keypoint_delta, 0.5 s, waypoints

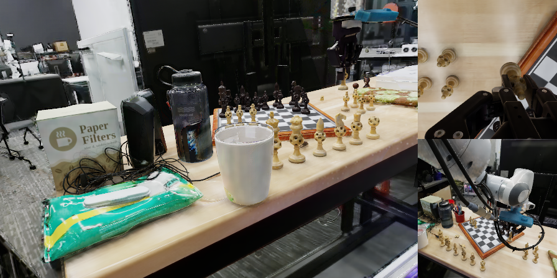R 401 127 853, 0 100 -2, -87 -1 -50, 21. Camera 266, -3 33 94, 100 9 0

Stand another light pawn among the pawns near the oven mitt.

R595524503483500495520501515
